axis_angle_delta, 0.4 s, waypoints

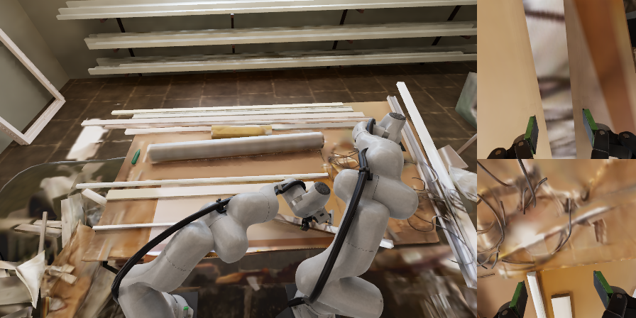R 581 -717 208, 0 1 -100, -100 4 0, 88. L 356 -353 38, 1 4 -100, -95 31 1, 62. Camera -111 -1 1145, 65 -3 -76, -7 -100 -2

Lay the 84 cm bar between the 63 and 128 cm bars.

right position: 0.0 0.0 0.0
left position: 0.1 -0.1 -1.1; rotation: -0.97 -0.24 -0.01 0.4; gripper: 2.2
